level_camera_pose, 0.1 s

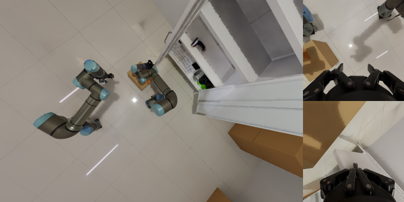R 224 1022 443, 76 50 42, -12 -53 84, 0. L -269 902 218, 0 100 0, -99 0 -16, 88. Camera 1301, 19 98 0, 98 -19 0
R556755361576550542488447584000 L433726304500600500401500484088

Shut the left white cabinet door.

R560755359576550541489447584000
